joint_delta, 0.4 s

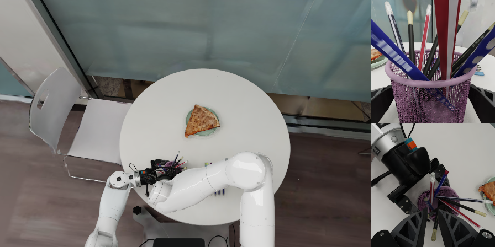R joints 22 -88 -31 -114 137 28 -56, 355 90 174, 49 11 -86, 79 -47 39, 18. L joints 78 -68 -74 -62 -17 -17 -70, 416 64 52, 23 -96 -16, -97 -24 0, 86. Camera 43 -29 1296, 46 2 -89, 1 -100 -2

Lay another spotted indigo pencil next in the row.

R446403462586474531464501 L500500500500500500500459
